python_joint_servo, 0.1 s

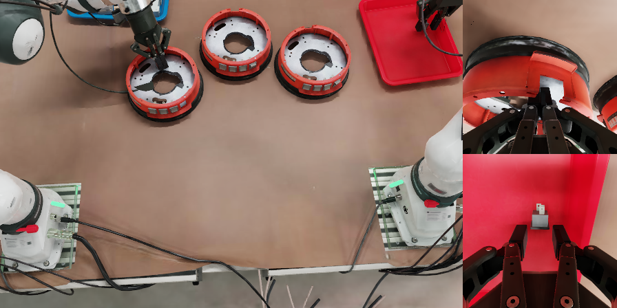R joints 11 29 -27 -118 14 136 -26, 533 -675 31, -13 -1 -99, 5 -100 0, 34. L joints -34 33 7 -107 -33 117 -37, 435 181 48, -44 -23 -87, 49 -87 -2, 0. Camera -249 8 1085, 34 -2 -94, -7 -100 0
right.servo_j([0.194, 0.503, -0.466, -2.054, 0.240, 2.372, -0.455])
right.gripper.move(0.034)
left.servo_j([-0.595, 0.569, 0.125, -1.869, -0.582, 2.039, -0.642])
left.gripper.move(0.000)

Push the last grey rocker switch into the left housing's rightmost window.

right.servo_j([0.193, 0.508, -0.463, -2.056, 0.243, 2.380, -0.457])
left.servo_j([-0.593, 0.599, 0.115, -1.907, -0.611, 2.109, -0.600])
